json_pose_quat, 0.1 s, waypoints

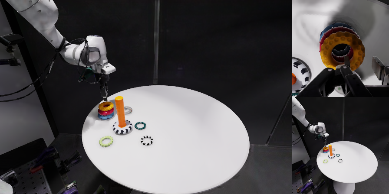R 547 256 109, 1 0 -100, 55 84 1, 42. Camera 195 -488 541, 59 65 -48, 74 -68 -1
{"arm": {"position": [0.547, 0.256, 0.109], "rotation": [0.003, 0.286, 0.958, 0.002], "gripper": 0.042}}

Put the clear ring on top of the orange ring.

{"arm": {"position": [0.593, 0.230, 0.120], "rotation": [0.001, 0.287, 0.958, 0.001], "gripper": 0.043}}
